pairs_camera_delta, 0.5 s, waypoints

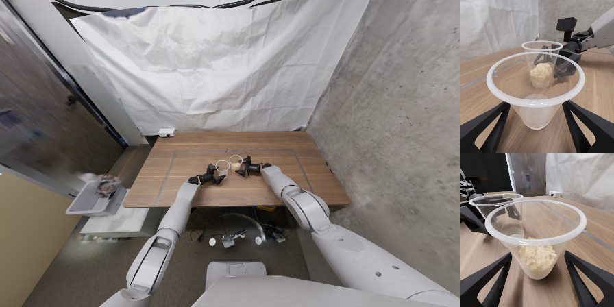R 59 96 959, -93 -7 36, 30 -71 64, 90. L -64 130 920, 80 -27 54, 57 62 -54, 89. Base. Camera 839, 1 -66 -75

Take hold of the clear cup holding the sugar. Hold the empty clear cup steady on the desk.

R: position x=-26 y=-19 z=-2 rotation rx=+1.2 ry=-2.1 rz=-0.8 grip=-12 | L: position x=+10 y=-5 z=+6 rotation rx=+0.8 ry=+0.5 rz=-0.6 grip=-11 | base forward=-1 left=-1 turn_left=+0.0
